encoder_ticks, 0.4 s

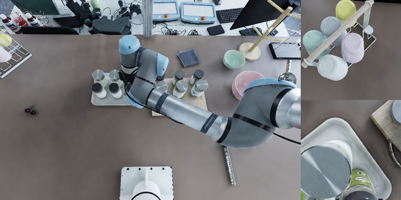R joints 35 -21 55 -83 121 101, 530 84 95, -11 8 -99, -60 -80 0, 61. L joints -90 -102 -78 -106 -129 -18, 632 841 245, 21 11 -97, 13 -99 -8, 88. Camera 197 -10 814, 34 -2 -94, -1 -100 1
2451,1806,2671,1107,3429,3194,61,1019,888,1157,842,582,1843,88

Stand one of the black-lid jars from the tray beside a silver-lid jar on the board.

2454,1801,2700,1082,3430,3192,16,1019,888,1157,842,582,1843,88
